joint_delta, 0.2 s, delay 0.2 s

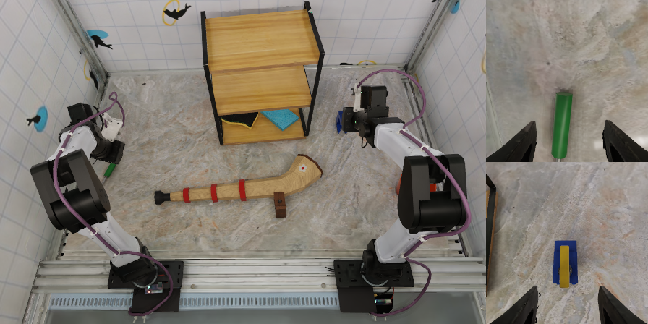R joints 2 94 58 -10 1 2, 442 -296 122, 70 -1 -71, -1 -100 0, 46. L joints 22 99 64 -34 3 36, 356 447 70, 35 10 -93, -20 -96 -17, 50. Camera -179 5 951, 49 3 -87, 0 -100 -4

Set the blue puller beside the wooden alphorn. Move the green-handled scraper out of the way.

R501501504497497497499 L526562599353480565499
